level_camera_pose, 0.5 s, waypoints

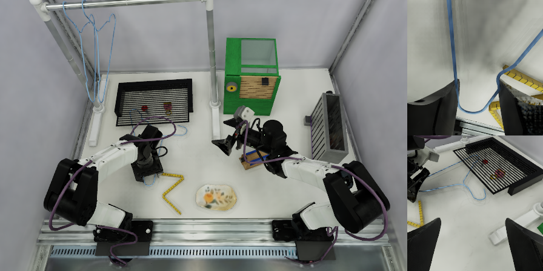R 27 791 471, -87 7 49, 49 1 87, 84. L -245 949 372, -14 98 15, 93 8 36, 52. Camera 980, -4 87 50, 100 4 0
R507698368413507549549501587084 L439737343486598515593508536052

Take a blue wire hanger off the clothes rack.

R507698368413506549549500587084 L437737352489598519595505532011
